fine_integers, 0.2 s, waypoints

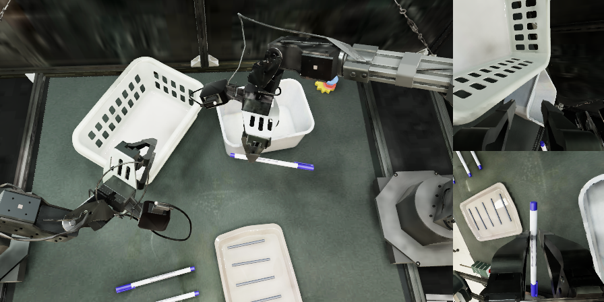R 112 -94 150, -41 20 -89, 88 -19 -44, 8. L 126 99 165, 71 -50 -50, 38 -32 87, 28. Camera -154 -27 796, 40 -2 -92, -5 -100 1
11225,-9359,14963,-21252,-16706,2864,770,12627,9947,16486,19299,9448,6028,2848

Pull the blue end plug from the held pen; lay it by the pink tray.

13022,-11136,15561,-21224,-15064,3626,0,13721,6032,16530,18761,10388,6265,2764
